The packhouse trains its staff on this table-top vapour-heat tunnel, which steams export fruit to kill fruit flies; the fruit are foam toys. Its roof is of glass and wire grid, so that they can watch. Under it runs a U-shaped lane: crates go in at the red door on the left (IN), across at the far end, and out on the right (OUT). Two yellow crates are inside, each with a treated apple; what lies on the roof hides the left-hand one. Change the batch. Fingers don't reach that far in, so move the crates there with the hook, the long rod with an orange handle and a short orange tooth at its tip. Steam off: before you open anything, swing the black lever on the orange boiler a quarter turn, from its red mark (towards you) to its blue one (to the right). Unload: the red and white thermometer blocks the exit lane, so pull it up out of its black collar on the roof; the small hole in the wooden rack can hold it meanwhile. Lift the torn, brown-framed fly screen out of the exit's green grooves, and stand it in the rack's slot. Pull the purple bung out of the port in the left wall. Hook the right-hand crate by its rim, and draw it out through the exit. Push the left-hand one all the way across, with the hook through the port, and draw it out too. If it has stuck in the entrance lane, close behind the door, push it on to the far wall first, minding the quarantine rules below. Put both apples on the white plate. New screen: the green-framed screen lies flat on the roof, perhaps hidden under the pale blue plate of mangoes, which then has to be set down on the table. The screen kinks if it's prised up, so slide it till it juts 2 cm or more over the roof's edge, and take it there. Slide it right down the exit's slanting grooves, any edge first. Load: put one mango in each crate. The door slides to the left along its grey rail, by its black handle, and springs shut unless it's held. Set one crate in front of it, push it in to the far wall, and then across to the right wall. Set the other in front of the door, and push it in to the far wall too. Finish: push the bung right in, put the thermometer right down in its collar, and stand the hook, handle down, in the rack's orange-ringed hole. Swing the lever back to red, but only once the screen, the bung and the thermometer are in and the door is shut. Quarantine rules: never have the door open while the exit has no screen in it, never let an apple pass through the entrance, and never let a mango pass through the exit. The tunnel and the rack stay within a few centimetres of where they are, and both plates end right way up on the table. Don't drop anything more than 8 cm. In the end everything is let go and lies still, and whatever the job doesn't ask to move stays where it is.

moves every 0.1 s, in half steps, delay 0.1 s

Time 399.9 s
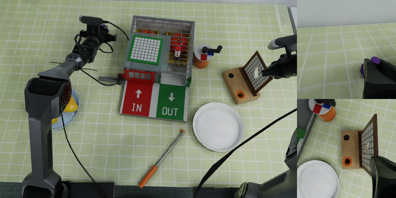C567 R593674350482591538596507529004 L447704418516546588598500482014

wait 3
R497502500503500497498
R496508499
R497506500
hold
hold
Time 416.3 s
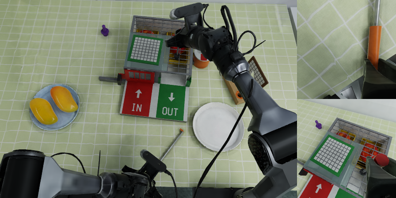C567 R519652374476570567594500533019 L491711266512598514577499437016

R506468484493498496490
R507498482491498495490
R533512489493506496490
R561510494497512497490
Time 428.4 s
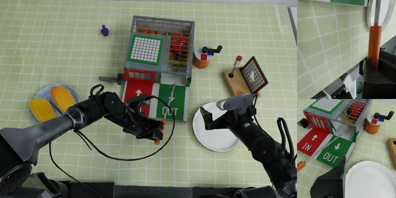C567 R547671319474561575594500533101 L503685296564575483575434491016

L501492498
L501492498
L500494500
hold
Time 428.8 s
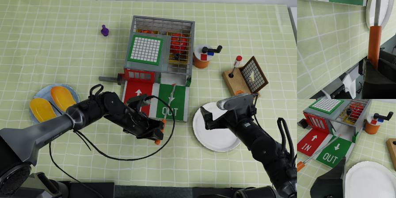C567 R547671319474560575595500533101 L503684296565575484574434491016

hold
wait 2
L508500528500498500490
L515500553499496502490
L521502574499494502490
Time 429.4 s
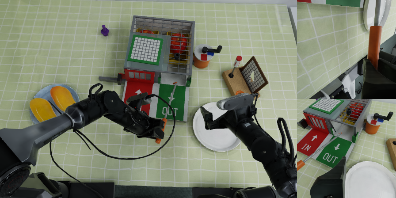C567 R547671319474560575595500533101 L504683298566574484573433490016

L519510582496492505490
L512512560496494505490
L512514560496494505490
L512512560496494505490
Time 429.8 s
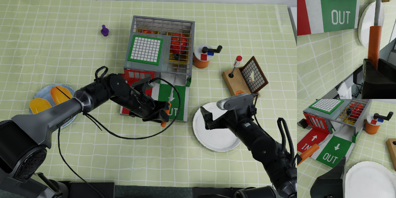C567 R547671319474560575595500533101 L508682311567573487573432494016

L511512557496496505490
L508514552496496505490
L506514542496496505490
L505514534496496505490
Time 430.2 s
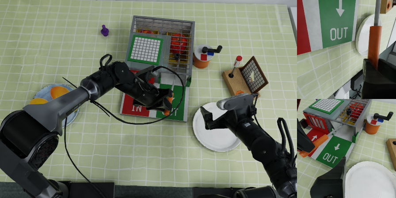C567 R547671319474560575595500533101 L511682321567573488573432496016

L502514528496498505490
L500514524496498505490
L500516518496498505490
L500516516490498505490
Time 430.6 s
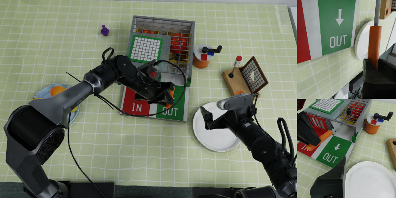C567 R547671319474560575595500533101 L512682325567573488574433497016

L500516516488500505490
L498516517484500507490
L497518516485500508490
L495518509489500507490
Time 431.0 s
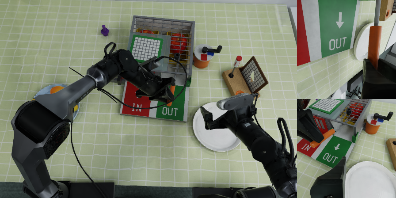C567 R547671319474560575595500533101 L512682327566573483575433502016

L495516503493500505490
L496516502
L496514502
L497514503
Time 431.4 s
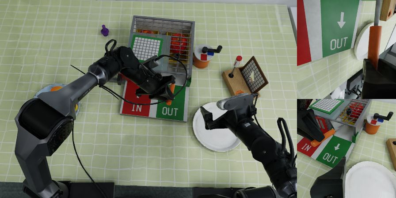C567 R547671319474560575595500533101 L512682328565573482575434502016

L497514503
L497512500
L497508500
L498504499
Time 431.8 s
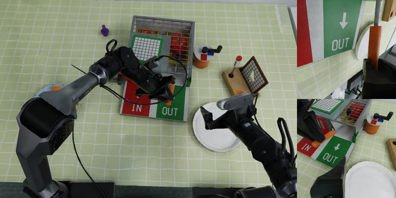C567 R547671319474560575595500533101 L512683328565574481576435503016

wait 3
L499504486
L498504475
L495502459501502498490
L493498447
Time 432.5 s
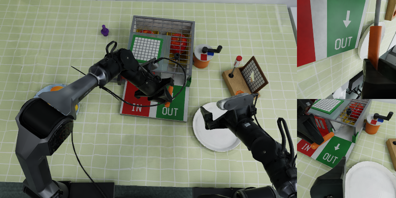C567 R547671319474560575595500533101 L510685326564575482576436503016

L490498431501504498490
L489498424500506497490
L485498422500508497490
L485498422500508497490
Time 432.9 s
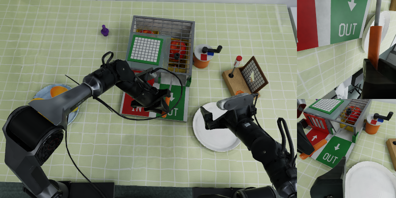C567 R547671319474560575595500533101 L507685315563575480576436501016

L487498423501508498490
L486496425501508498490
L486496425500508497490
L484496423500508497490
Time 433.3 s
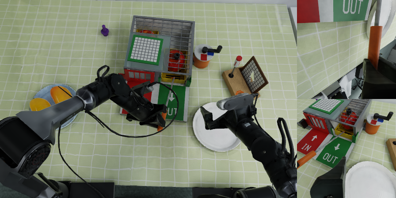C567 R547671319474560575595500533101 L504686303562575477577436498016

L484498423500506497490
L484498423501506498490
L483498425501508498490
L483498425503508497490
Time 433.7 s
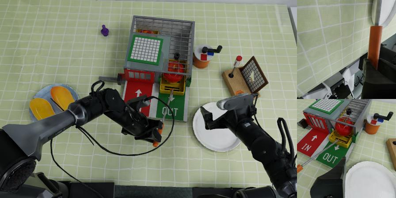C567 R547671319474560575595500533101 L500686291561575475577436494016

L484498426501506496490
L485498429501506496490
L490496450
L492496457501504498490
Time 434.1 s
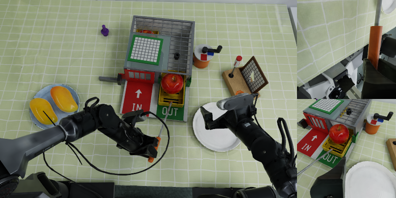C567 R547671319474560575595500533101 L497686280561575473576435492016

L493496459
L493498459501504498490
L493498465
L495498472
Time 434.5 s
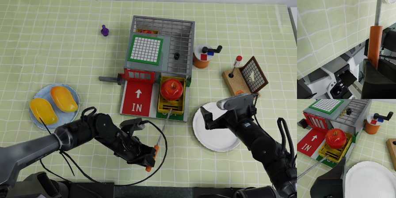C567 R547671319474560575595500533101 L496686275560575472576436490016

L495496475
L497496476500502497490
L498496477
L498496477
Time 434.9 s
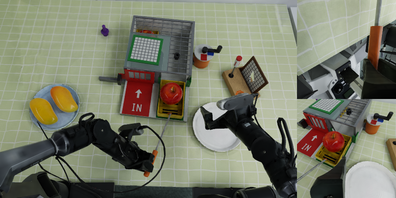C567 R547671319474560575595500533101 L495686272559575471576436489016

L497496476
L499496483
L501496490
L502496494
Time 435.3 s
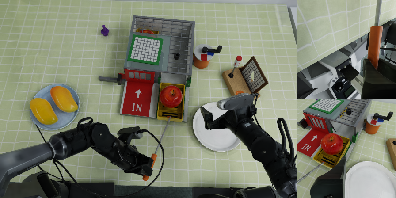C567 R547671319474560575595500533101 L494686269559575471576436488016

L502496494
L502496494
L501496496
hold
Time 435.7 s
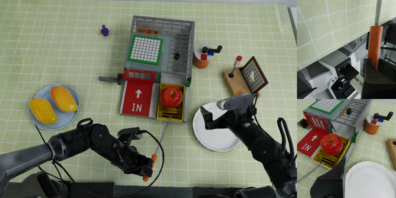C567 R547671319474560575595500533101 L494686269560575471575435489016

hold
hold
hold
L500494506507500498490
L502486510512500495490
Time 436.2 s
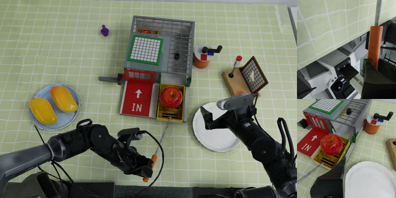C567 R547671319474560575595500533101 L494685268560574471575435488016

L500474494521500491490
L497466476526502491490
L506470508529502493490
L515478550529504493490
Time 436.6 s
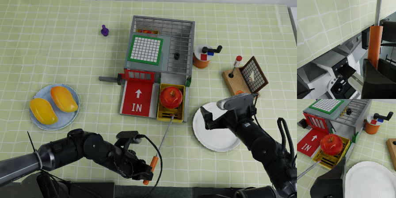C567 R547671319474560575595500533101 L494680266564574478571433480016

L525480582532504493490
L523484575526504494490
L520488578527504497490
L519490585528506498490
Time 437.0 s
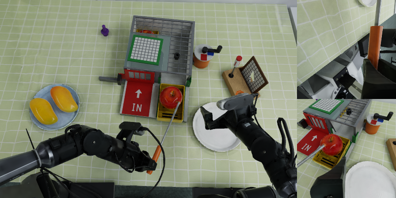C567 R547671319474560575595500533101 L498677276567573487568433469016

L520488596531506498490
L515492578526506501490
L509494579526506501490
L505494586527506502490
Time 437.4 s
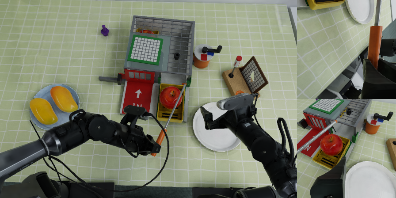C567 R547671319474560575595500533101 L500675288568574495566437458016

L506492597530508502490
L503494579524506502490
L499496578523508504490
L495498583525508505490
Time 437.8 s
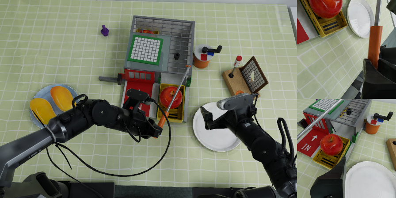C567 R547671319474560575595500533101 L501673301568573503564443449016

L493496594528508508490
L492498574523506507490
L486500575522506508490
L482502582522508508490
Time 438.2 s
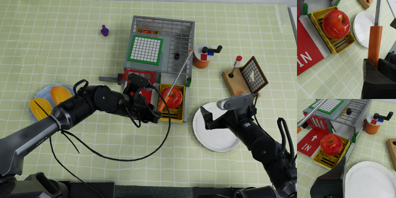C567 R547671319474560575595500533101 L501672314566574511564452440016

L480500594525508508490
L483500575520506507490
L477502573521506510490
L472502579521506510490
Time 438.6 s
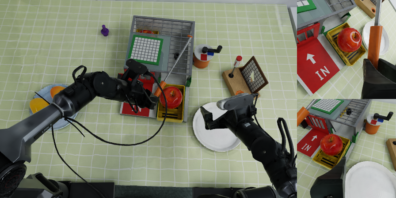C567 R547671319474560575595500533101 L498672325565574517563460434016

L469502589524506512490
L472504573518504510490
L469504570518504510490
L462504575519504511490
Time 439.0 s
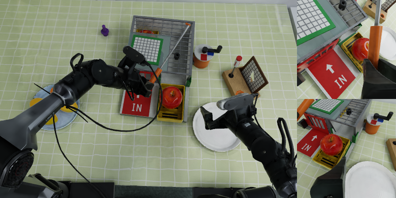C567 R547671319474560575595500533101 L494672338562574524563471428016

L456504586521504513490
L463504568516502512490
L460504566516502512490
L453504570518502513490
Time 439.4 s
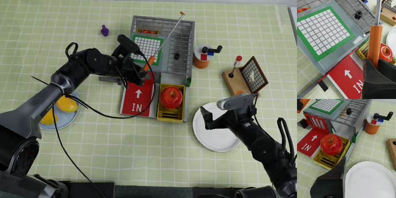C567 R547671319474560575595500533101 L488672349559575531564481425016

L448504579520502514490
L454504569515502513490
L451506566515502513490
L444506568514500515490
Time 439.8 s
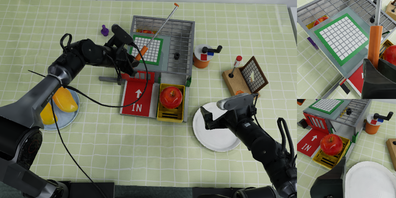C567 R547671319474560575595500533101 L482672360555575537563492423016

L436506574515500516490
L446506559512500513490
L445508555512502513490
L436508559513502516490
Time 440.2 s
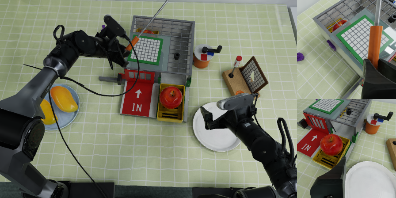C567 R547671319474560575595500533101 L474672369551575543564501423016

L430510566514502517490
L439508553511500515490
L437510549510502516490
L432512552511502518490
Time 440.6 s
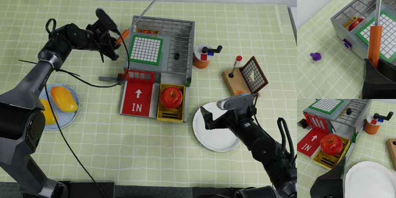C567 R547671319474560575595500533101 L465673378545575548563511423016

L424514558513504519490
L433512548510502516490
L433514545508502518490
L427516545509504521490
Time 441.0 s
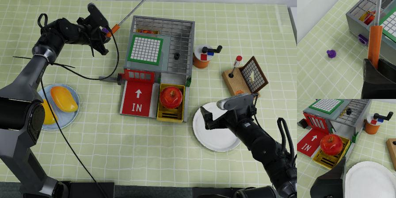C567 R547671319474560575595500533101 L455675385540576552560521423016

L419520549509506523490
L429518539507504519490
R487500502496496499500 L428522535506506521490
R476500506493494499500 L423526534505508522490
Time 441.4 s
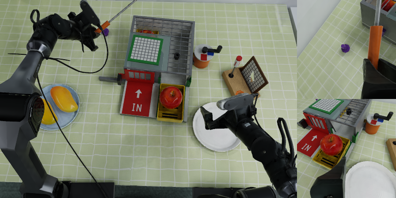C567 R548671319474560575595500533101 L445677392534577554555531422016

R468498510489490501500 L413528536505510525490
R474500509492492501500 L427524530504508520490
R462504510486488498500 L428532525503512521490
R453506515480484499500 L425538523500516524490
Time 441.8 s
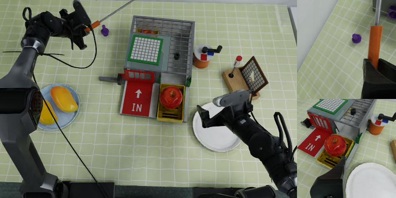C567 R543671321471563572593502536101 L434681397529578555547539420016

R444506516476482498500 L420544523499520528490
R440512517474480493500 L415552519498522530490
R438518518472482492500 L416558515495526530490
R447518515477486490500 L428550510496522526490
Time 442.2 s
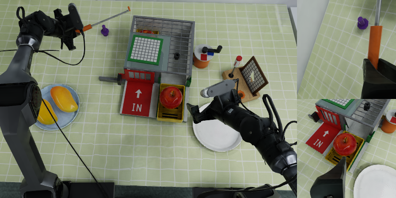C567 R534672324466573559589505546101 L423689400524582552530544415016

R447524515475488486500 L431556504495526525490
R447528515473488482500 L435556502493528523490
R456526512476490485500 L443550499493526520490
R463526513480494483500 L457548498492524519490
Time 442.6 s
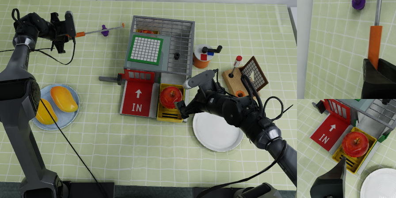C567 R525676327468583546586505551101 L414697401522586546511545411016

R466526513483494483500 L470542498493522518490
R470524514484496481500 L477538499494520513490
R479518509488498487500 L481528497494514510490
R486514507492500491500 L491518498496508507490
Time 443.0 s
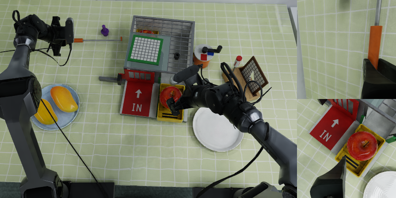C567 R520680329474589538585502553101 L412703401521589542497543410016

R489510504495500493500 L497510500497504503490
R492508503495500493500 L504506501
R492508503495500493500 L506506502
R492508503495498493500 L511506502499502502490
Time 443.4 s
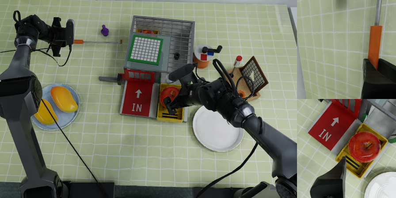C567 R519681330476590536585501553101 L412703401520589541496543410016

R492508503497500492500 L513506503
R493506505498500493500 L510506503
R496504502 L503506503
L497506503
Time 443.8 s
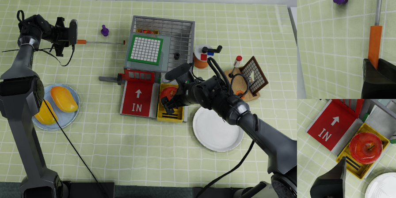C567 R518682330478591535585500553101 L416703401521589540494542410016

L492504503
L492504503
L492504503
L492506501
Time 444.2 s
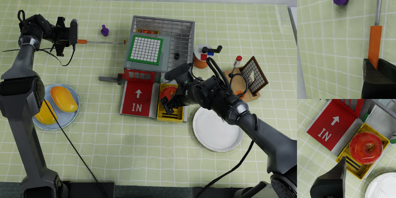C567 R518682330479591535585499553101 L415703402521589541494543410016

L493506499
L496504499
L496502499
hold
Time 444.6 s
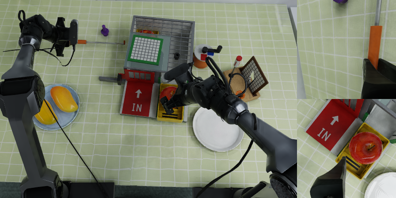C567 R518682330480592535585499553101 L415704401520589540495542409016

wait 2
R495520509
R488542516
R482558524502498501500
R481564526
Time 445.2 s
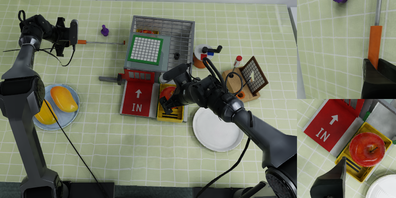C567 R517687332480592534585499553101 L415704401520589540495542409016

R483562523 L503498500500500503490
R484556518 L507498498500500506490
R488536511 L506498500
R495518503 L507498501
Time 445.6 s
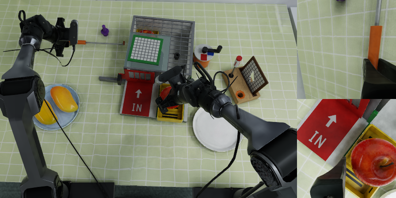C567 R514696336480592534585499553101 L415704401518590539494541409016

R497506500 L519496503
L530498505502502501490
R501504498 L527496505
R501504498499500502467 L527496505
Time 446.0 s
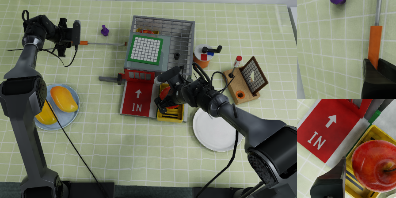C567 R514696336480592535585499553101 L418705401518590539493541409016

R500502497499500502467 L526496507503502500490
R500502497499498502481 L523494507
R500502497500498500492 L523494507
R501502498500500500492 L525496505503504500490
